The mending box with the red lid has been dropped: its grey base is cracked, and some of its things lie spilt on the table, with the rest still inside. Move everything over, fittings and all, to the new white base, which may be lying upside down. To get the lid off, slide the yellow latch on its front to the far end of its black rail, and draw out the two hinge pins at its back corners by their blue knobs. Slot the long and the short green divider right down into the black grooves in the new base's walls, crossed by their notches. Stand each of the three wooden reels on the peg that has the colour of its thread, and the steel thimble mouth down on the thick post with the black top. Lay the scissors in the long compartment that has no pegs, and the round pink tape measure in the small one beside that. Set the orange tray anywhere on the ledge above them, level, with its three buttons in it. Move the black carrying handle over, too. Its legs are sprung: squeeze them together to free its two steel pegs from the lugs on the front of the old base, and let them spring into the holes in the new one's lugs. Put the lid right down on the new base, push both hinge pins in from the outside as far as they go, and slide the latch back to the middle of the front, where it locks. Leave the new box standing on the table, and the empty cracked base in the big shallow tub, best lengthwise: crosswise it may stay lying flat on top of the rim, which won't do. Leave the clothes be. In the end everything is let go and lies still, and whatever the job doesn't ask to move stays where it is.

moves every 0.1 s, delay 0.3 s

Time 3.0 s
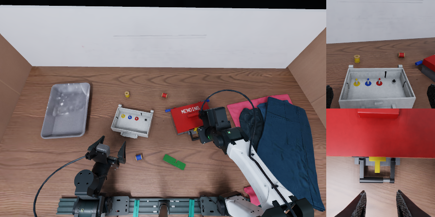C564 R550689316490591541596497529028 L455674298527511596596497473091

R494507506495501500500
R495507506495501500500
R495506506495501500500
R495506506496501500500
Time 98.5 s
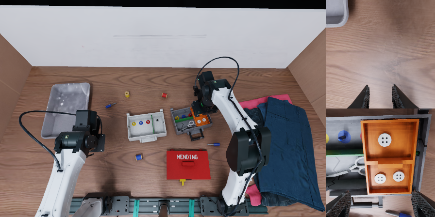C564 R551695340498600508597500523058 L432679295477594524597523502021

R502501508
R502501507
R502501507
R502502506
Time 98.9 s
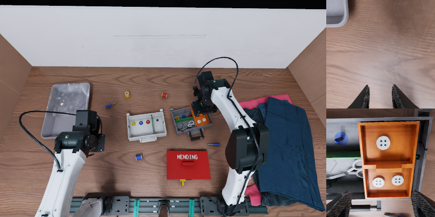C564 R551696340498600507597500523058 L432679295477594524597523502021

R502502505
R501501503
R500500502
hold
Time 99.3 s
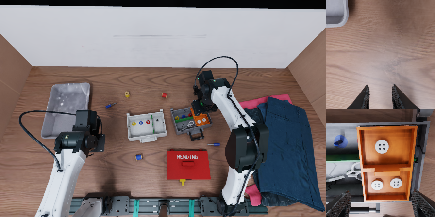C564 R551696341498600508597500524058 L432679295477594524597523502021

hold
hold
R502506501499500500500
R504512502498500500500
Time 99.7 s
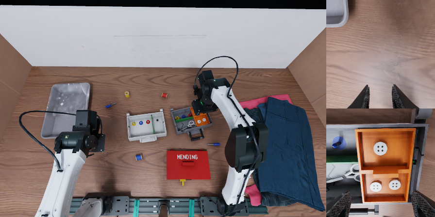C564 R551696342499600508597499524058 L432679295477594524597523502021

R505517502497500499500
R504517500496500499500
R502514500497500500500
R501511500498500500500
R500509500498500500500
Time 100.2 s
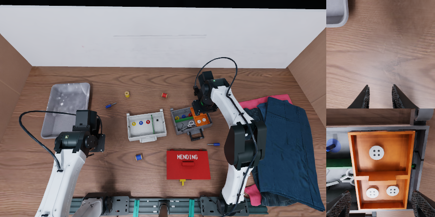C564 R553701343499600506597499524058 L432679295477594524597523502021

R500510498
R500510498497500500500
R500510498
R500509497
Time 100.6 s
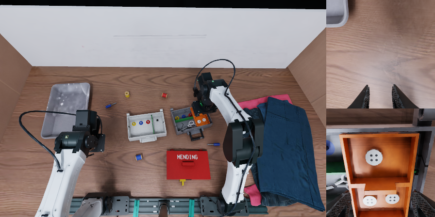C564 R553704343500600504597499524058 L432679295477594524597523502021

R500505498
R500503498
R500502497
R500502497
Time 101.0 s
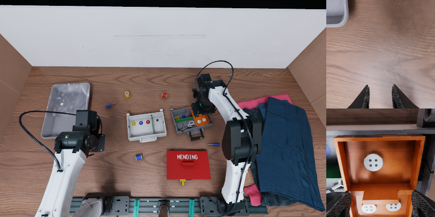C564 R553706343500600503597500524058 L432679295477594524597523502021

R500502497
R500502497
R500502497
R500502497
R500502497
R500502497
R500502497
R499502498
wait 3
R500501499499500500467
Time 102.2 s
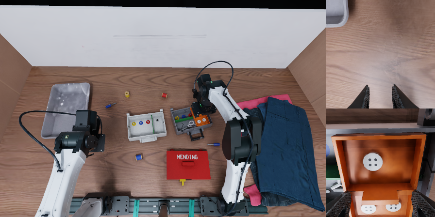C564 R553707343500600502597500524058 L432679295477594524597523502021

R500501499499500500467
R500500500500500500484
R499500500500500500494
R499500500500500500494
R500500500500500500494
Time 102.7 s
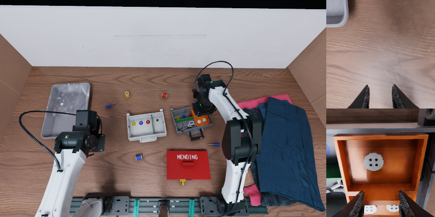C564 R553707343500600502597500524031 L432679295477594524597523502021

R499495501501500500504
R499489502503500500500
R499484503504500500500
R499478503505500501500
R499473504507500501500
R499468505508500501500
R499463505509500501500
R499459505510500501500
R503458494508500501500
R508458482506500501500
R512467470505500500500
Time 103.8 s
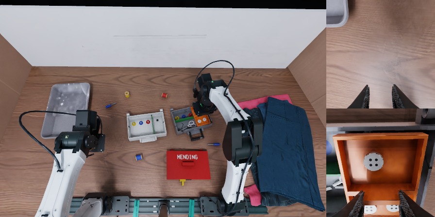C564 R553704343499600504597500524031 L432679295477594524597523502021

R516477465505500500500
R518485463504500500500
R518489465505499500500
R517490466505499500500
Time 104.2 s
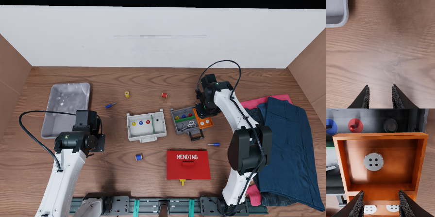C564 R555698335499600504597500524031 L432679295477594524597523502021

R517492466506499500500
R517493466506499500500
R517494465505499500500
R516495466505498500500
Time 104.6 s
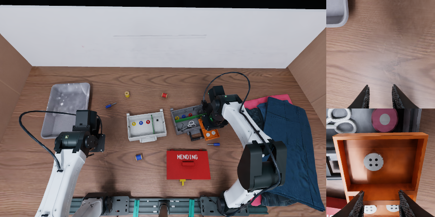C564 R561699321499600503597500523031 L432679295477594524597523502021

R516496467505498500500
R516497466505498500500
R517498467505498500500
R516501467505498500500
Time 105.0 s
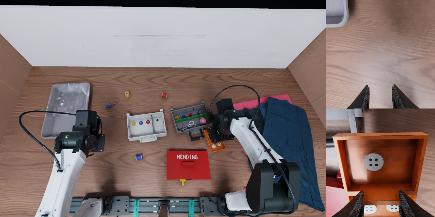C564 R566700307499600502597500523031 L432679295477594524597523502021

R516504468505498500500
R515505468505498499500
R510501481505497499500
R507507488505497499500
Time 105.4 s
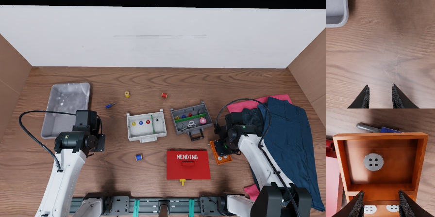C564 R572702293500600503598500522031 L432679295477594524597523502021

R507512492504498500500
R506515488503498500500
R505512491504498500500
R504508495504498499500
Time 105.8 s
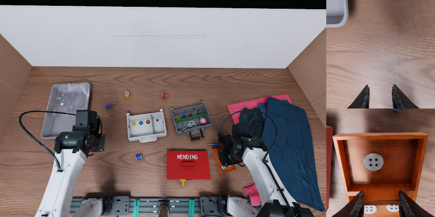C564 R575707284500600504597499522031 L432679295477594524597523502021

R503505497504498500500
R502501500504499500500
R502501502503499500500
R501502505503499500500
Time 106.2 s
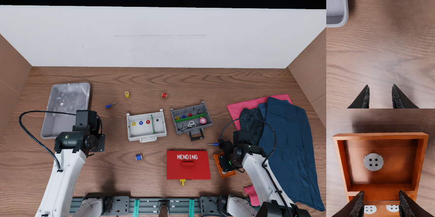C564 R577712280500600503597500523031 L432679295477594524597523502021

R501504505501499500500
R500507503499500501500
R500507503499500501500
R500503503
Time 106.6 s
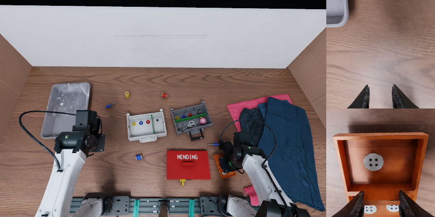C564 R577713280500600503597500524031 L432679295477594524597523502021

R500500503
R500499503
R500499503
R500499503
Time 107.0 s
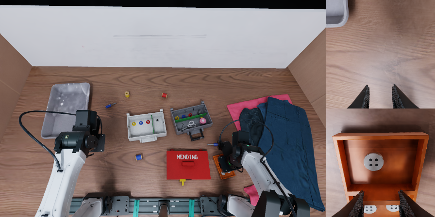C564 R577716280499600500597501524031 L432679295477594524597523502021

R500499503
R500499502
R500499502
R500499502
hold
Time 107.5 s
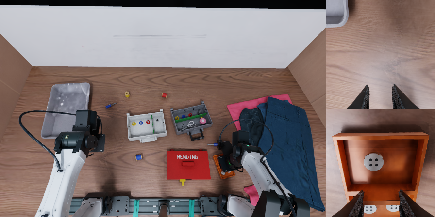C564 R577716280499600501597501524032 L432679295477594524597523502021

hold
hold
hold
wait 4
R499500500500500500523
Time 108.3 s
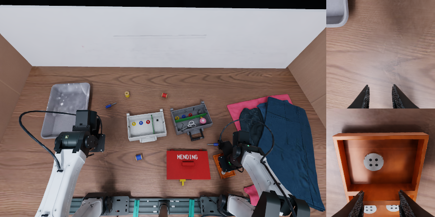C564 R577716281499600502597501524032 L432679295477594524597523502021

R500500500500500500522
R500500499499500500513
hold
hold
hold
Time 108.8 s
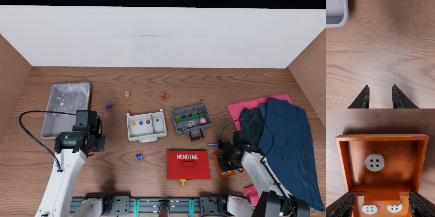C564 R577716281498600503597501524053 L432679295477594524597523502021

R502492502503500498500 L512501500504506496500
R502484506506500498500 L523503500508511493500
R503478507508500497500 L533504498511516490500
R502476506508500497500 L538504498511519488500
R497473511506495500500 L540505498510520487500
R492471516503489502500 L541506498510520487500
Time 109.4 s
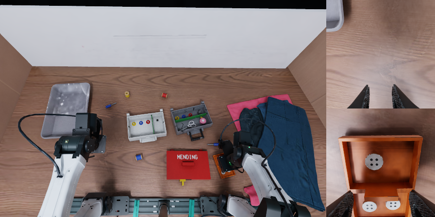C564 R577713282499600506597500524053 L435679295482593532598520499021

R489476523504482504500 L542506497510520487500
R485483526505477505500 L542506496510521487500
R482488528505474506500 L541505496510521487500
R480489530505472506500 L542506496510521487500
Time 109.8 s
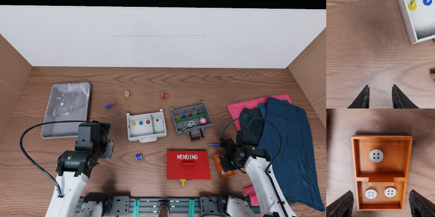C564 R576706283498599510596499529053 L445680295500588547598509482021

R477489535506472507500 L542505495510521487500
R476490539507472507500 L542506494510521487500
R474490542507472507460 L542505493510521487500
R473491542507472507460 L542505492509521487500
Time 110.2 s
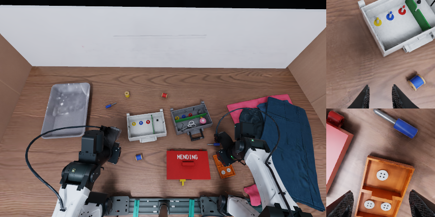C564 R571703291490599512586502551053 L456682295521580557593501464021

R473491542508472507479 L530505492505516491500
R473491542508472508500 L518504493501510494500
R472490541507471508500 L510502495499506497500
R472490542507471508500 L508501496500504498500
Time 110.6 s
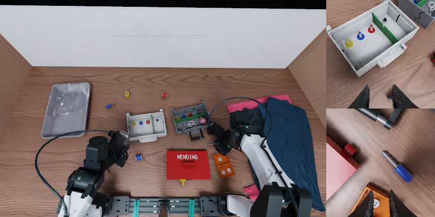C564 R564701302480597513569504572014 L467683295541567561585496447021

R471491540507471508500 L506501497500503499500
R471492538507471508500 L505502497499503499500
R471493536506471508500 L504502498
R471493536506471508500 L503502499
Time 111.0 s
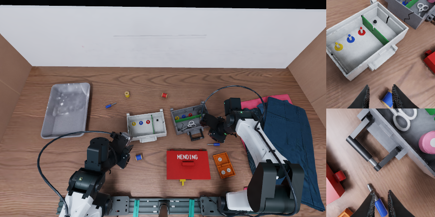C564 R558698316470595513546502589012 L469684294546566560582494443021

R472494534506471508500 L502501499
R473496532507471508500
R474498528507471508500
R476500525507472508500
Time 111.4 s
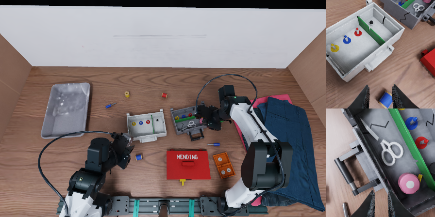C564 R551696327461592508520500598012 L470684293548565559581493442021

R481500516505479507500
R483506511503485505500
R484509507501489504500
R484512507500491504500
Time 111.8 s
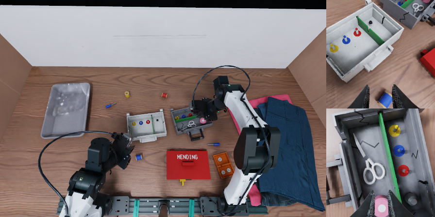C564 R545696336454589502494495600012 L470684293548565558581493441021

R486512505499493503500
R488510505499494503500
R488508505499495503500
R488508505499495503500
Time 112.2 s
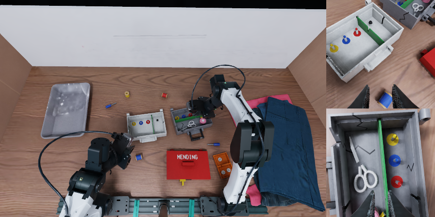C564 R542699338452588498484493598012 L470684293548565558581493441021

R488509504498495502500
R489508503498496502500
R490506502499497502500
R492504502499498502500
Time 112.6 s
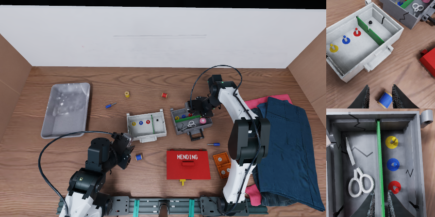C564 R541701339451587496480493598012 L470684293548565558581493441021

R493503502
R493503502
R493503502
R493503502
